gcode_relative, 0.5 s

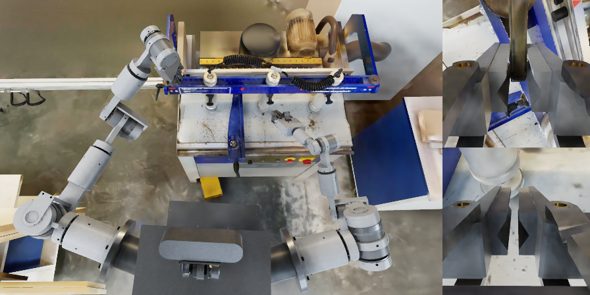R 581 -275 92, 70 28 -66, 24 -96 -16, 5. L 603 165 305, 19 -7 -98, 93 -32 21, 12. Camera 11 -28 1279, 31 0 -95, 5 -100 2

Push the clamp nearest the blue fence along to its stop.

T1 G91 G1 X1.9 Y-6.9 Z1.1 A0.1 B-1.0 C0.2 S6.5
T2 G91 G1 X0.0 Y0.0 Z0.0 A0.0 B0.0 C0.0 S0.0
